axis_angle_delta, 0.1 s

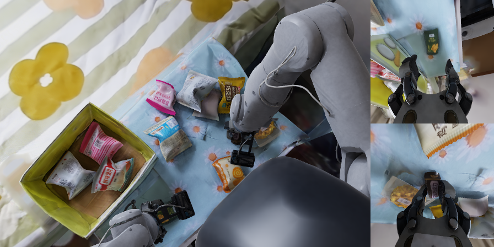R 249 -219 15, -6 7 -100, 77 63 0, 30. L 215 137 128, -4 -17 -98, -94 34 -2, 66. Camera 223 29 1179, 14 -12 -98, -66 -75 0

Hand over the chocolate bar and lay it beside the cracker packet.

right position: 0.0 0.2 0.3; rotation: 0.34 0.91 -0.24 0.1; gripper: 2.5
left position: 0.1 -0.2 0.4; rotation: -0.81 0.46 0.36 2.2; gripper: 6.6
